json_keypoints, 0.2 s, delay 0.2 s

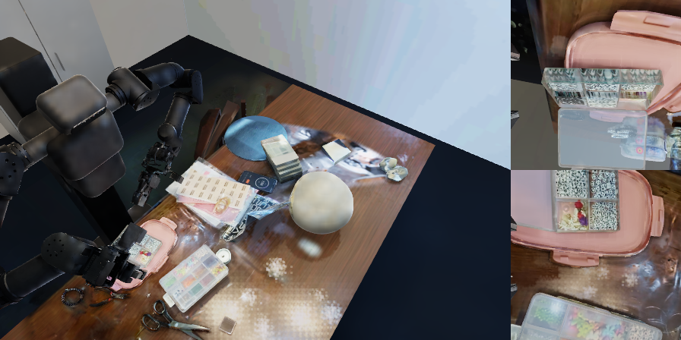R 351 -172 157, -12 32 -94, 99 14 -8, 45. L 104 34 83, 17 -89 -43, 16 -41 90, 42. Camera 891 -300 1148, -36 53 -77, 82 57 1
{"right": {"points": [365.4, -209.8, 270.0, 319.0, -176.5, 159.7, 382.8, -167.5, 154.5]}, "left": {"points": [84.1, 140.9, 135.0, 109.3, 21.8, 111.4, 99.1, 47.1, 55.3]}}

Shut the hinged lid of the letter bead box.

{"right": {"points": [331.9, -257.2, 269.3, 284.5, -220.9, 160.4, 347.1, -211.0, 155.1]}, "left": {"points": [84.1, 140.8, 134.9, 109.2, 21.8, 111.1, 99.1, 47.0, 55.4]}}
